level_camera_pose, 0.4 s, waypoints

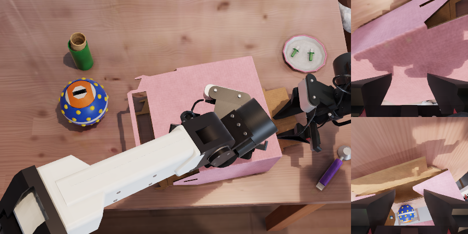R 229 841 331, -70 71 -9, -8 -19 -98, 49. L 82 747 284, 8 87 48, -97 -3 22, 60. Camera 885, 0 92 39, 100 0 0
R557710333430571491492481402049 L520687321508587548403497522060

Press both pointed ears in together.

R558712341434574486518497402087 L518693317504592538403494524060
